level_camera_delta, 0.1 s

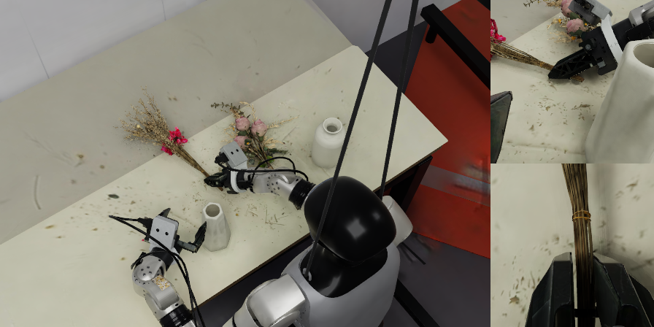R -86 1327 749, -78 54 31, 58 48 66, 10. L -127 1205 583, 39 22 90, 92 -4 -39, 82. Camera 1341, 0 86 51, 100 0 0

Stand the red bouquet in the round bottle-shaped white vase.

R499498501501500500490 L500500500
